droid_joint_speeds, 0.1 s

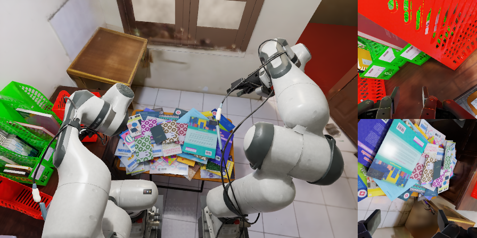R joints 13 -6 -34 -116 33 96 134, 494 -255 403, 3 62 -79, -30 76 58, 89. L joints 2 -53 4 -159 45 98 -48, 241 428 388, -11 65 -75, 64 -53 -56, 40. Camera -151 20 1129, 56 0 -83, 1 -100 1

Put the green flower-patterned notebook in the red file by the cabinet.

[0.00, 0.00, 0.00, 0.00, 0.00, 0.00, 0.00, 0.00, -0.12, 0.21, -0.28, -0.24, 0.01, 0.16, -0.29, 0.55]
